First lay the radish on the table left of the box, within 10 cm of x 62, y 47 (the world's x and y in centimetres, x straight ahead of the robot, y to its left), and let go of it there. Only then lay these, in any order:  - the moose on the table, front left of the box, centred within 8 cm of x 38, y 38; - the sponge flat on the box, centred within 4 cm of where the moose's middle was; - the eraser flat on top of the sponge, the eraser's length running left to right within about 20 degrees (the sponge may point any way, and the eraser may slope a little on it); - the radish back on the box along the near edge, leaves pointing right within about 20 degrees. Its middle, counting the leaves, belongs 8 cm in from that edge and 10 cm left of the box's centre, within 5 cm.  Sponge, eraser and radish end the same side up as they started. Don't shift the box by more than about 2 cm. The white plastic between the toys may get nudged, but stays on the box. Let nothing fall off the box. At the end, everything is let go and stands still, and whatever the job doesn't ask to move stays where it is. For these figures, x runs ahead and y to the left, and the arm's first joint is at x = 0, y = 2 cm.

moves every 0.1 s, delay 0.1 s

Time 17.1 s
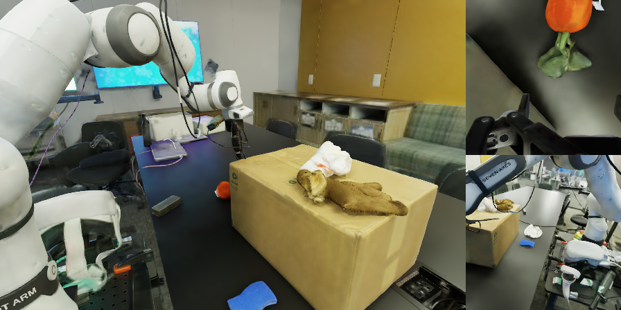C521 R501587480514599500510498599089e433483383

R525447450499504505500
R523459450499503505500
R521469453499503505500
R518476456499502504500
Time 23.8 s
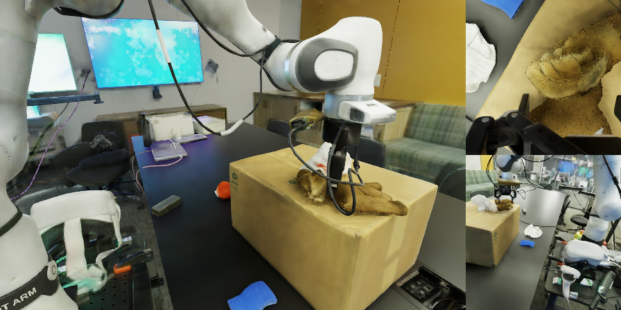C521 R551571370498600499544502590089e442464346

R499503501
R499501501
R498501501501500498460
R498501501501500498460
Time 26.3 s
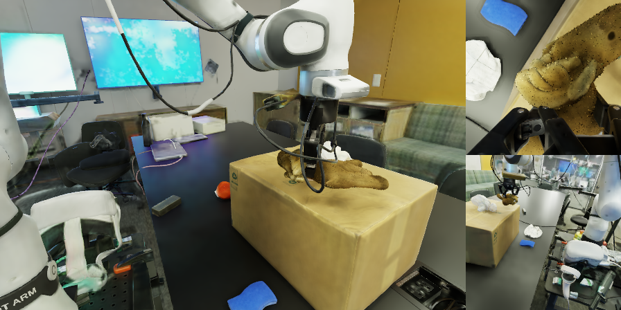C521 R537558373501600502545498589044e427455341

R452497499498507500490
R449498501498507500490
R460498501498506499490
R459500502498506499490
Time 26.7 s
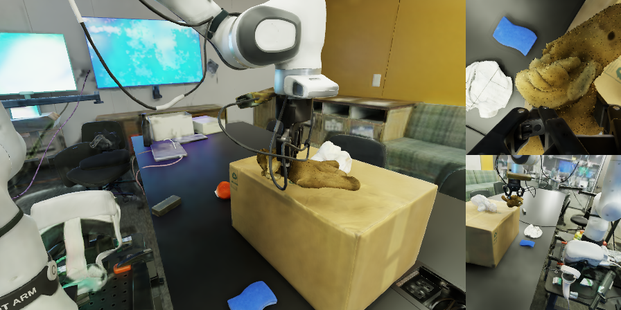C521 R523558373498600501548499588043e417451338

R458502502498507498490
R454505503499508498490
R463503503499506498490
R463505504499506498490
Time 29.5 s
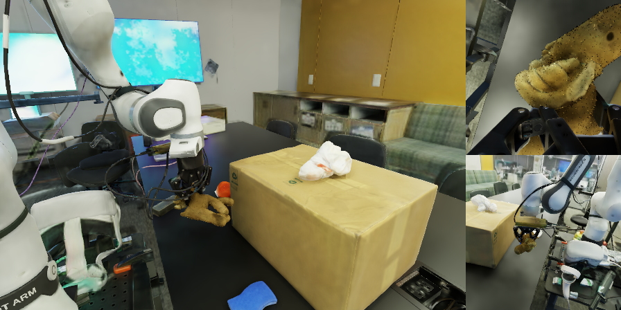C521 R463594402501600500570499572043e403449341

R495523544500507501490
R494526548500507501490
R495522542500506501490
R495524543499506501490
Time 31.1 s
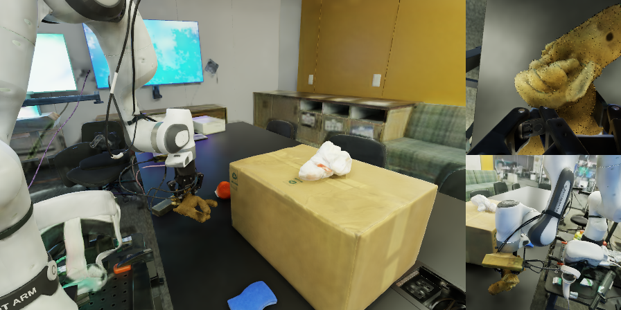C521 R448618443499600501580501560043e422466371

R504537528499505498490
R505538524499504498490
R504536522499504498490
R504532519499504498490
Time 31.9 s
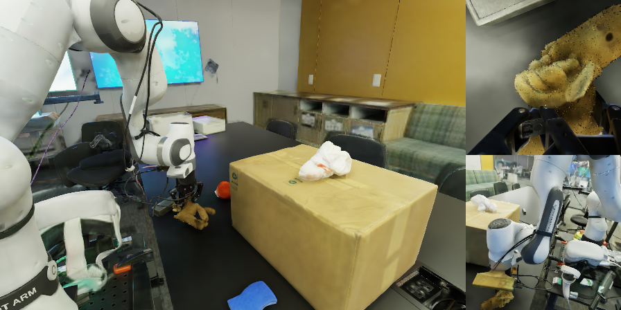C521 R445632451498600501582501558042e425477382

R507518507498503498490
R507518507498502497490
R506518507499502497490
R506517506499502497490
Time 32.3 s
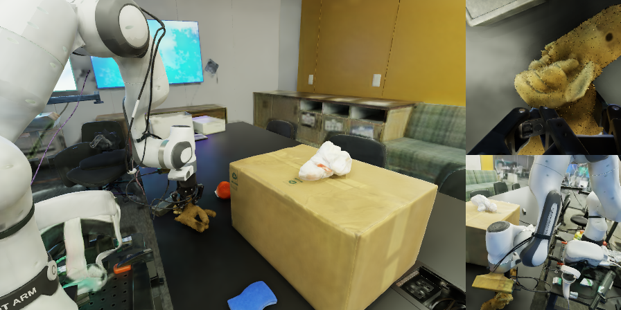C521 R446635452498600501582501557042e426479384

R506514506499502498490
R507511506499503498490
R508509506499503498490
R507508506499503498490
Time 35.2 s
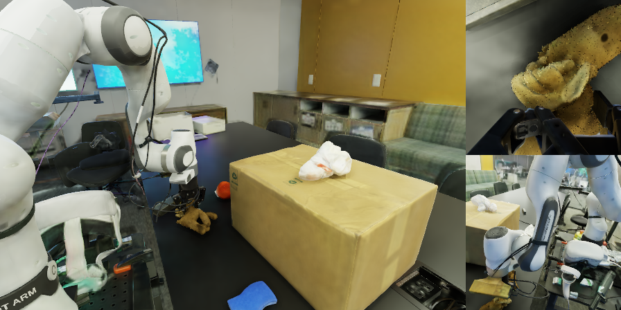C521 R447639453500600500583500555050e426483387

R500499499500500500530
R499500499500500500521
R499500499500500500513
hold
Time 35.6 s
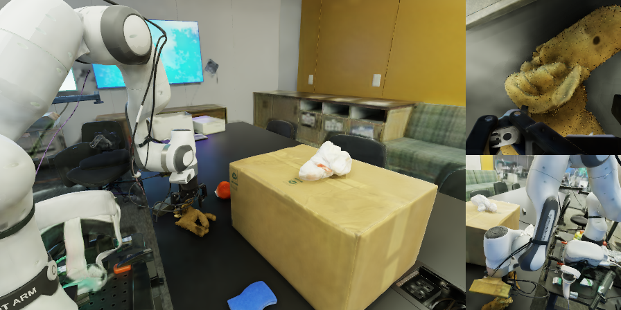C521 R447638453500600500583500556085e426482387

hold
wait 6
R500475498
R500451496
R506433484500497500500
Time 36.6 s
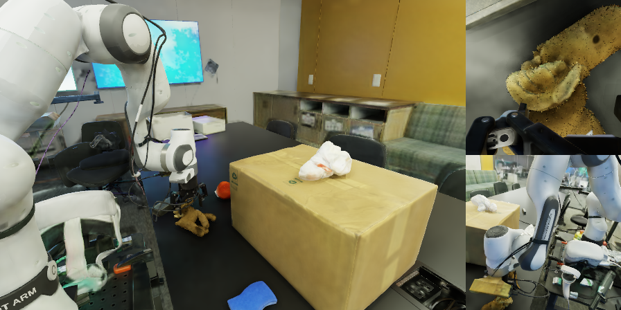C521 R448637453501600500583499556089e425480385

R510424472500494501500
R515438461499489501500
R517456454499485502500
R516473455500484502500
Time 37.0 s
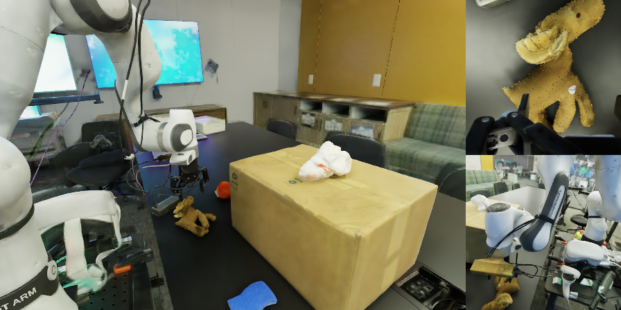C521 R452617448502600500579499561089e422468374

R515485456500481502500
R516491458500479502500
R513494468501482502500
R515496470502481501500
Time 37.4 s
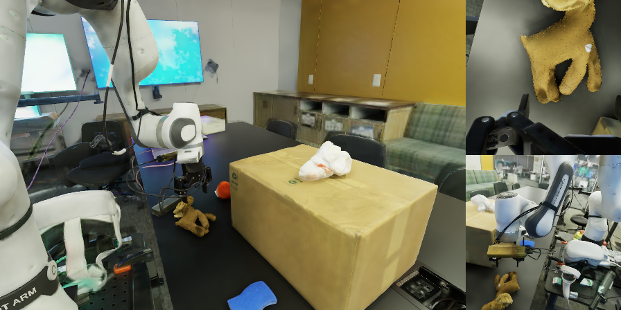C521 R458612433501600498566501575089e422462365

R516498469503480501500
R514498475503483501500
R517500472503482501500
R519501471503480500500
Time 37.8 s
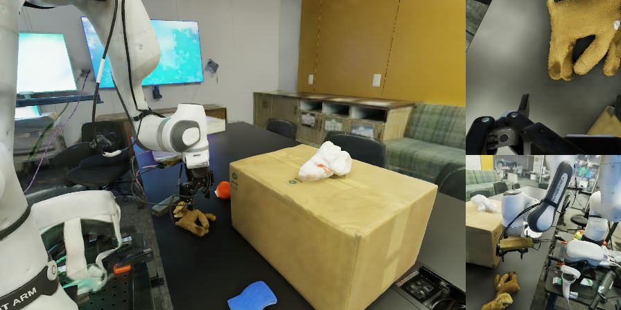C521 R463612423500600497551503586089e423460360

R516501477503482500500
R518503474503481500500
R520504472503479500500
R518503476503482500500
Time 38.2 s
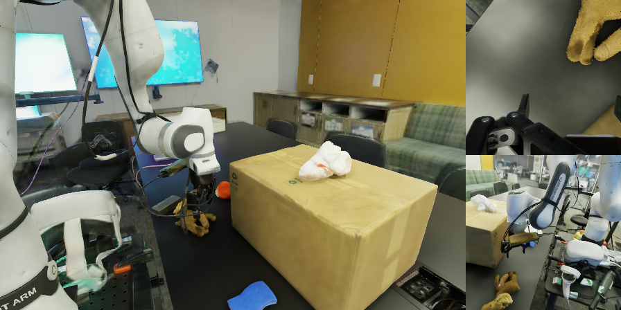C521 R467614413499600497534503594089e425459357

R520504473503481499500
R521506472503479499500
R519505477503482499500
R521507474503481499500
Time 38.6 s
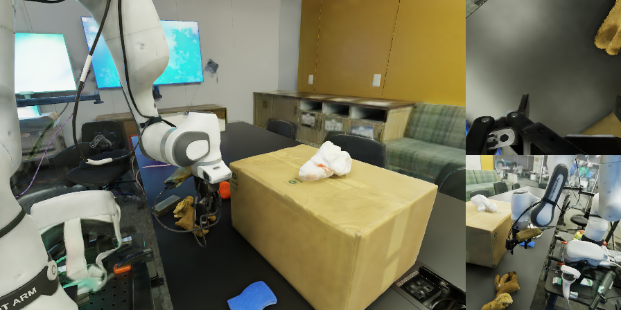C521 R473615403499600498516502599089e428459354

R523508472503478499500
R520508478503481499500
R522511475503480499500
R523513474503479500500
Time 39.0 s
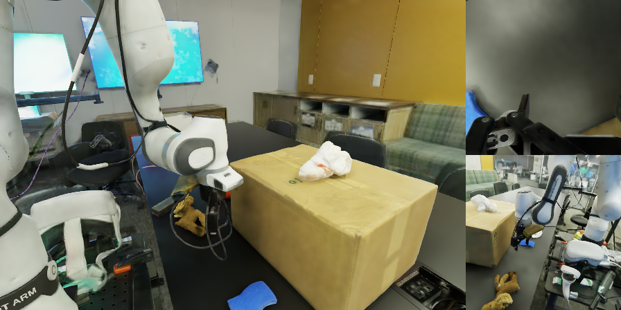C521 R478617393499600498497502600089e430459350

R520512479503482500500
R523513476503481500500
R525514474503479499500
R522512480503481499500
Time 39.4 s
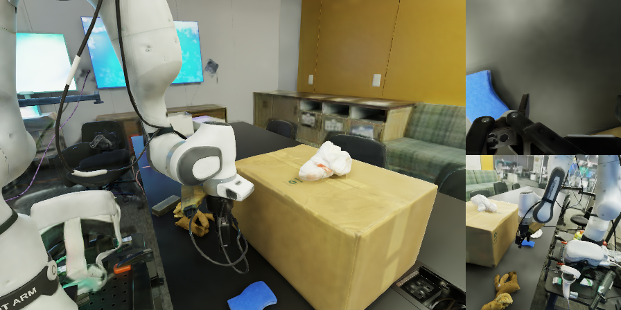C521 R483619383499600498478502598089e434460346

R524513477503480499500
R526513474503479499500
R524512479503482499500
R527512476503481499500
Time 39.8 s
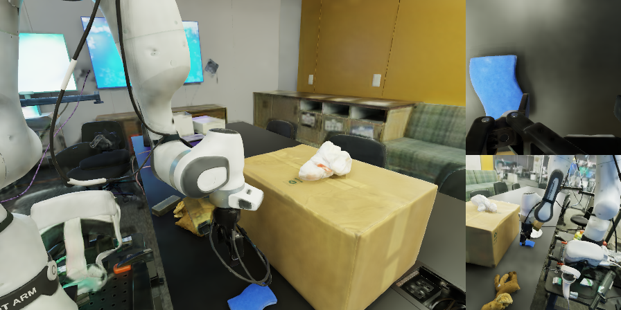C521 R487621373499600497459502591089e439461342

R529513476503480499500
R529512479503482499500
R528512481503485499500
R527511485503488499500
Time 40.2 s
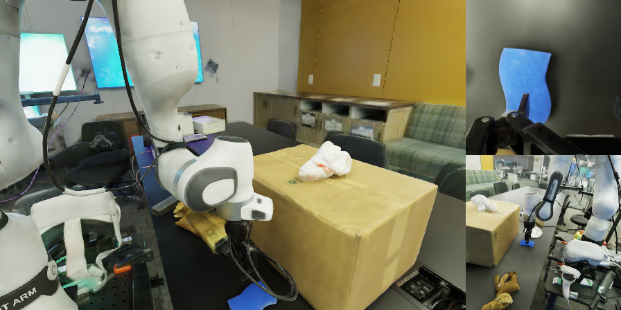C521 R492623363499600497444502583089e442462337

R525510489503490499500
R523509491504492499500
R521509494503493499500
R520508496503494499500
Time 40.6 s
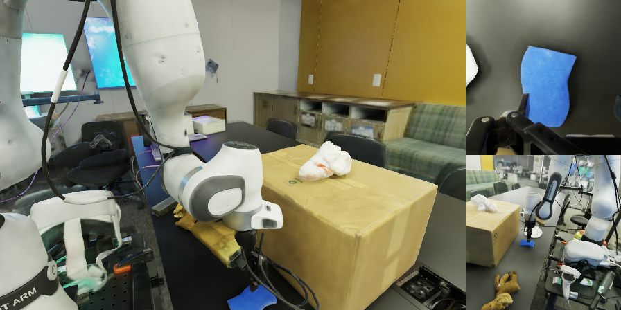C521 R495625357499600497437501577089e445464334

R519508498503495499500
R518507498503495499500
R518507498503496499500
R518507497503496499500
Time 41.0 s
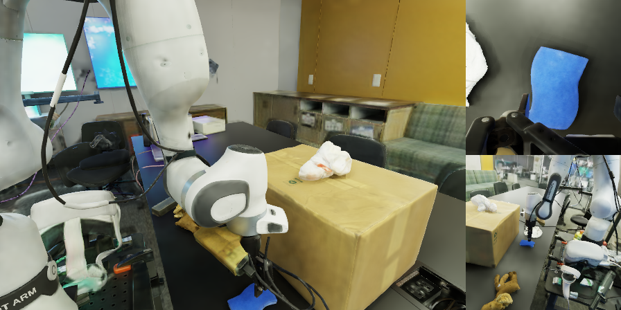C521 R497625354499600498434501575089e446464332

R516506500503497499500
R515506502503497499500
R513505504502498499500
R513505505502498498500
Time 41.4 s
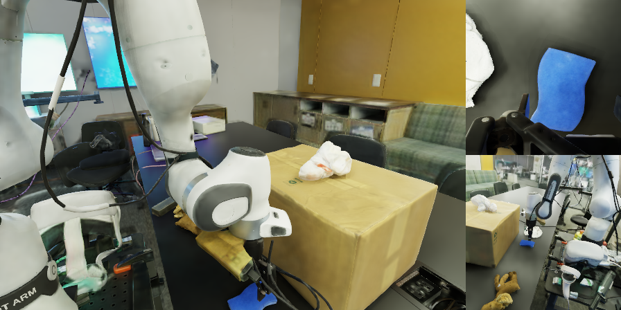C521 R498626353498600498432500573089e447465330

R513505506502499498500
R513505506
R511505505
R508504504
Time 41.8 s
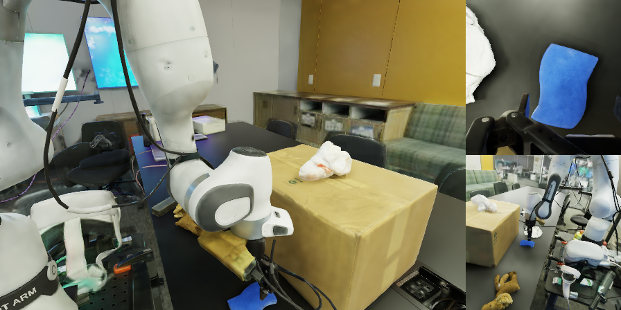C521 R500626353499600498431501573089e447465330

R504503502
R502501500
hold
hold
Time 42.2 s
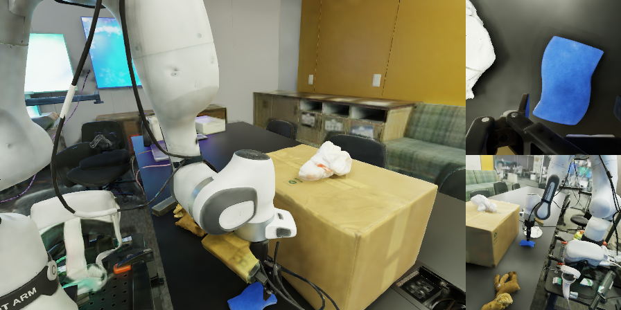C521 R502627354500600500431500573089e449467330

R499498500
R499498500
R499498500
R499498500
R499498500
R499498499
R499498499
R499498499
R499498499
R499498499
R498499499
R498499499
R498499500
R498499500
R497510499
R497519499
R498525499500502501500
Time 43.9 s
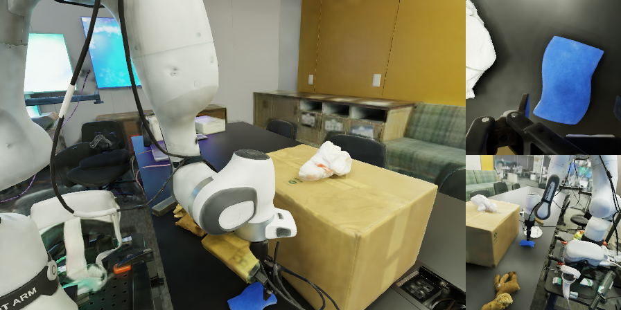C521 R502627354500600500431500573089e450467330

R499529501
R501529503
R504527504
R507523504
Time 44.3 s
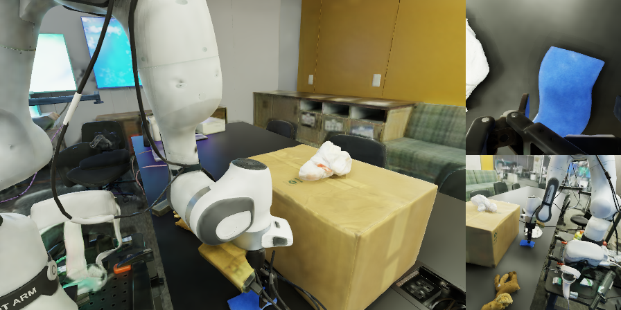C521 R499632353499600500432499573089e452469331

R508521503
R508520503
R508520502
R508519502
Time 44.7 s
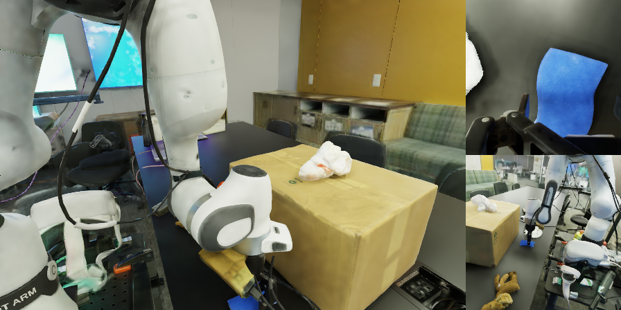C521 R499636353499600500432499574089e455472332

R507517502
R507514502
R507512502
R507511502
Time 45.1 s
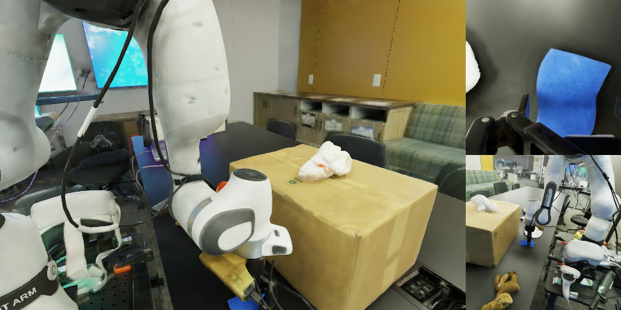C521 R499637353499600500432499574089e456474332

R507511502
R506510502
R504507501500501499460
R502504501500501500460
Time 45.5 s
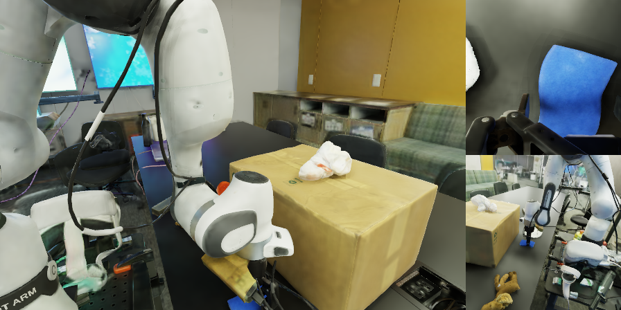C521 R501639354499600500433500574087e457475333

R501501500500500500460
R500498499500500500460
R500497499500500500460
R499497499500500500460
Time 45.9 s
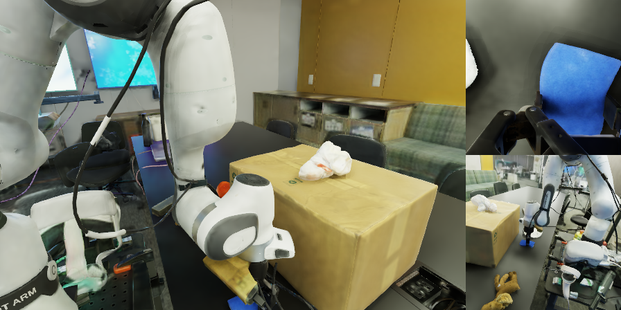C521 R501641354500600500433500574063e459477334

R499497499500500500460
R499497499500500500460
R499497499
R499497499
R499497499
R499497499
R499497499
R498498499
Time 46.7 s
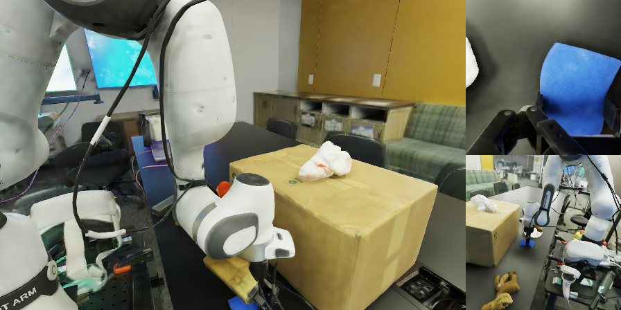C521 R502640354500600500433500574062e458476334

R497499499
R497499499
R497499499
R498499500
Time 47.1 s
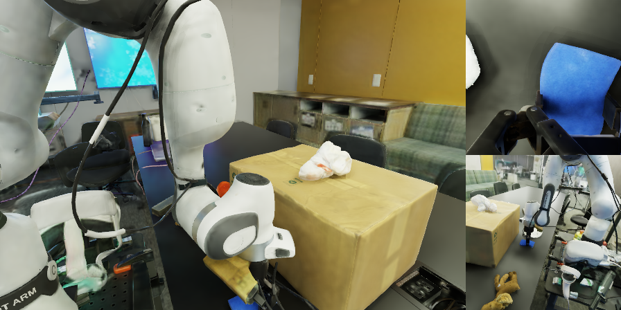C521 R502640354500600500433500574062e458476334

hold
hold
hold
hold
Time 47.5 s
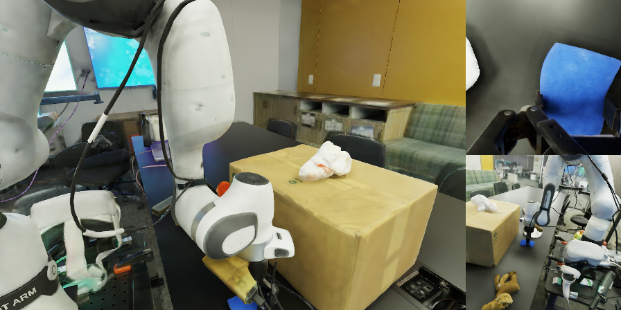C521 R501640354500600500433500574062e458476334

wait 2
R500492499
R500483500
R499459499
R499438497
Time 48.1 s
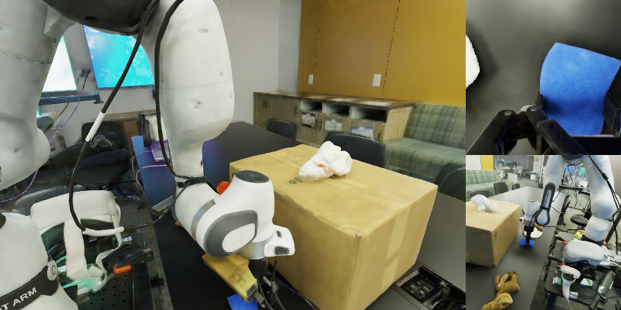C521 R501638355500600501433499574062e456474332

R499422495499498500490
R498413492499496500490
R497412490498495499490
R497413489498495499490
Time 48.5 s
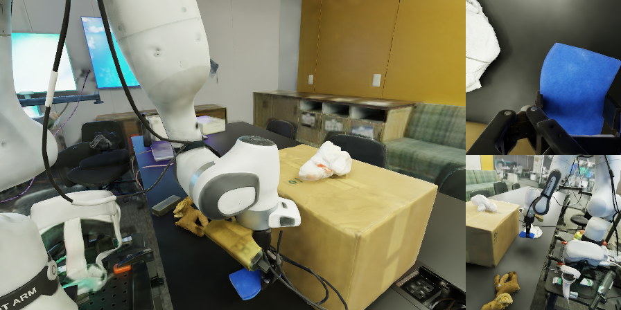C521 R503617355499600502432498574062e442462328

R500416490498495499490
R505416492499495499490
R514418496499494499490
R523418500500494498490
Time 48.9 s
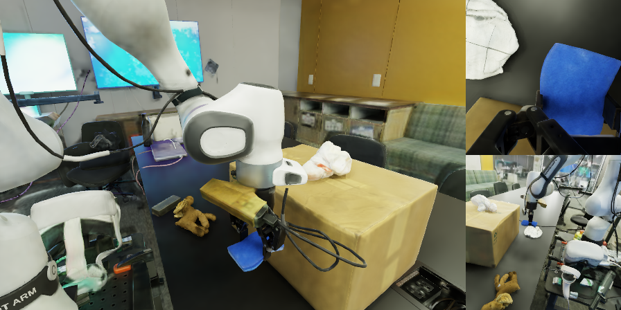C521 R503593351498600500430499571062e420451333

R537422508501494498490
R548426514503495499490
R560437521504495500490
R569447525505495500490
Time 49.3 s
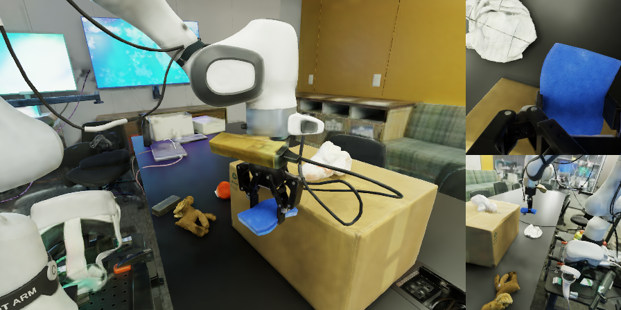C521 R511570351500600496427503568062e408449338

R569465525504495501490
R567480526505497502490
R564492528505498502490
R553498527505499502490
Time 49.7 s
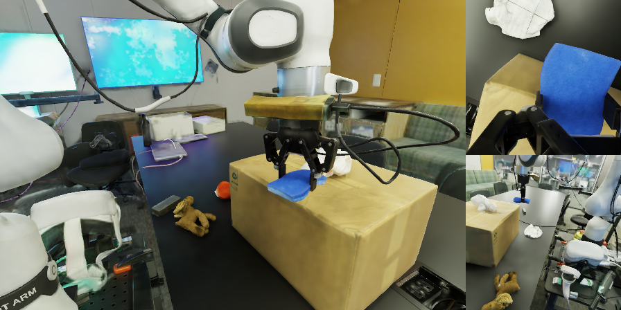C521 R525558354502600495423504564062e414450335

R551505528505499502490
R552509528504499502490
R556511529504499501490
R549512526504500501490
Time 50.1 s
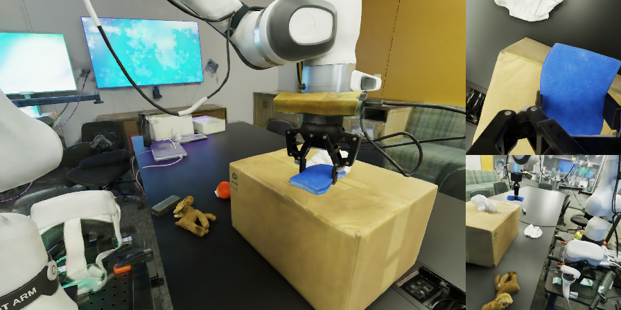C521 R538557359501600497421503561062e428454330

R545521523504501502490
R539527520503501502490
R536529519503501502490
R532529518
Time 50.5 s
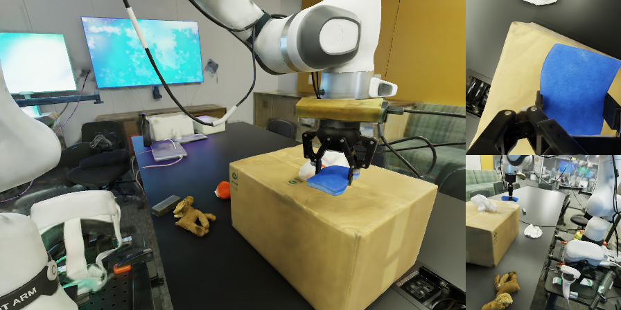C521 R548561363501600498420502560062e439460328

R529525517
R525520514
R520518512
R515517511
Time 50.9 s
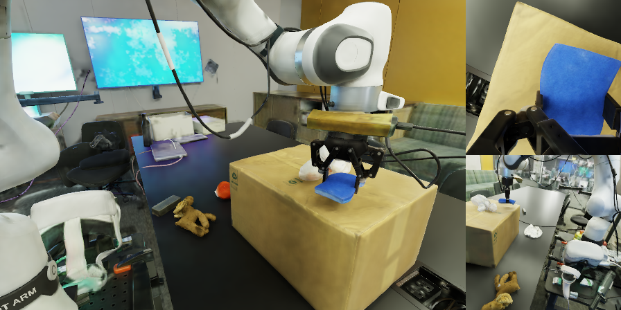C521 R553567365500600499420500560062e446464327

R512517510
R511516510
R512516509
R512517509
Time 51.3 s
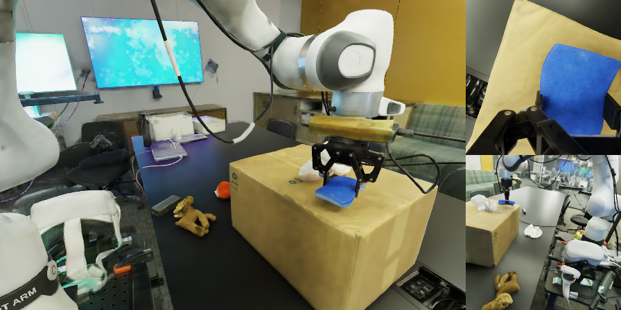C521 R553569366499600499420499560062e448466327

R513518509
R513516510
R513514510
R513512510
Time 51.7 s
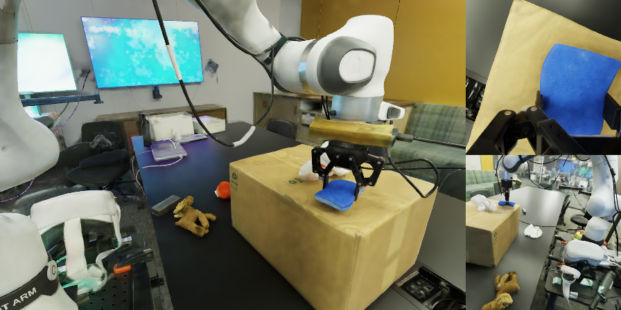C521 R553571365498600499420499560062e449466327

R513510510501501498490
R513510510501501498490
R513510510501501498490
R511509509
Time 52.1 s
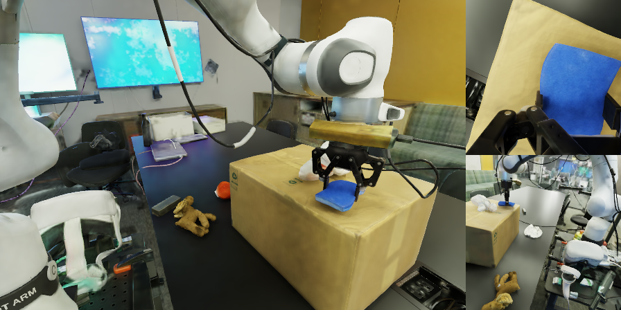C521 R554572366499600499420500560062e449467327

R509507506
R506504503
R503500500
hold
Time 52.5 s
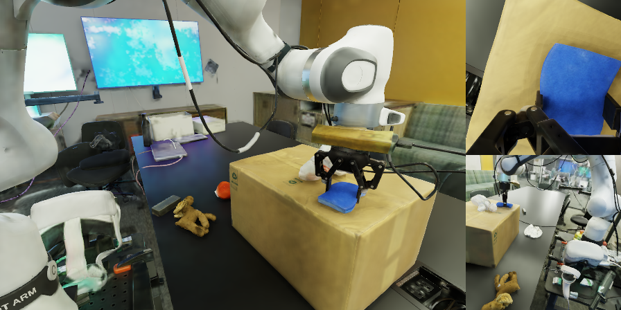C521 R556574368499600500421500561062e452469328

R499498499
R498499499
R497499499
R497499499
R497499499
R497499499
R497499499
R497499499
R497499499
R497499499
R497499499
R497499499
R497499499
R497499499
R497499499
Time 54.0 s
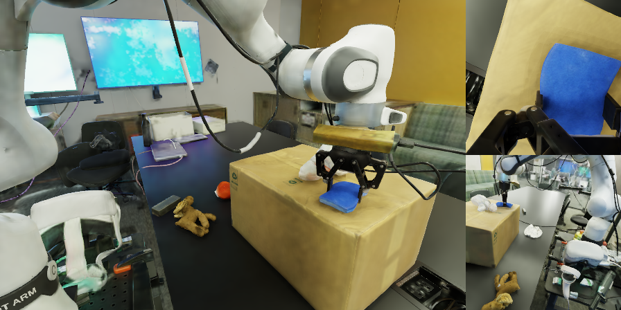C521 R557574368500600500421500561062e452469328

R498500500
hold
hold
hold
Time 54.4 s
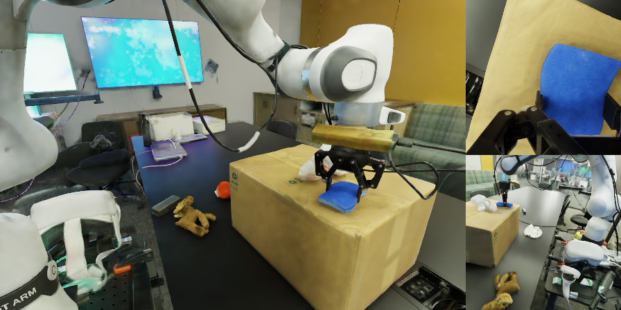C521 R556574368500600499421500561062e451469328

hold
R500500500501501500527
R500500500501501500527
R500500500501501500527
R500500500501501500520
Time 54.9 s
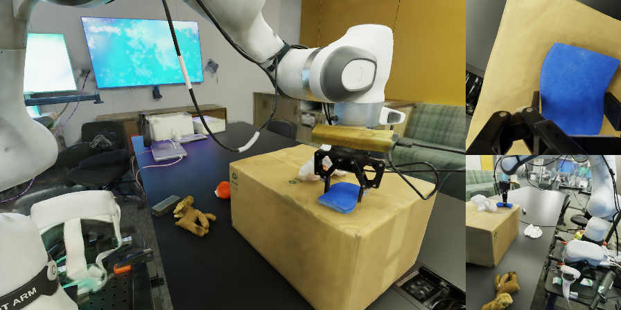C521 R556574368500600499421500561073e451469328

R500500500501500500511
hold
hold
hold
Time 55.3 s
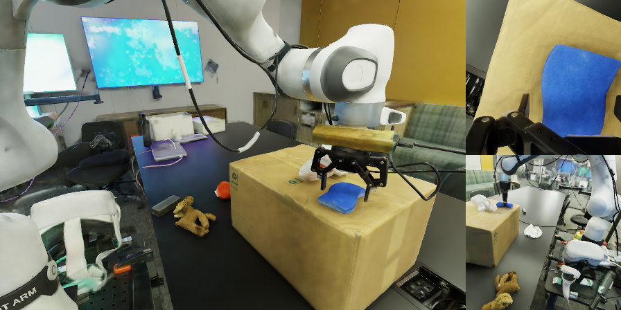C521 R556574367500600499421500561089e451469328

R500500502
hold
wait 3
R501487500
R501475500
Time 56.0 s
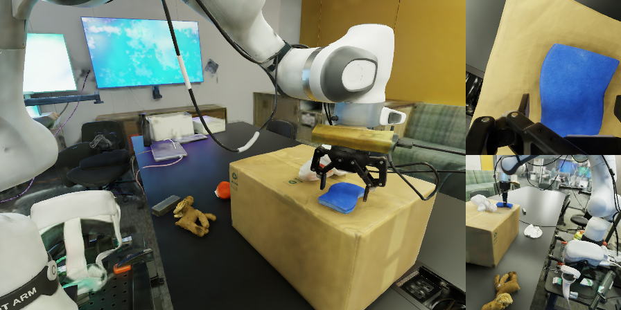C521 R556574368499600500421499561089e451469328

R484462506
R466454512
R452463515
R445476513497499501500
